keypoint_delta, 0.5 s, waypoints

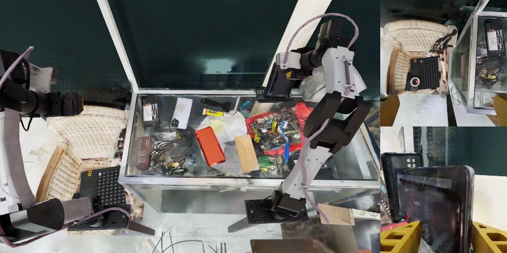R 371 687 605, -24 84 48, 1 -50 87, 46. L -383 558 354, -2 88 47, 100 -1 5, 94. Camera 865, -1 89 46, 100 1 0

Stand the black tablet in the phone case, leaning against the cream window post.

R504457498511506492511504501 L500500500500500500500500500
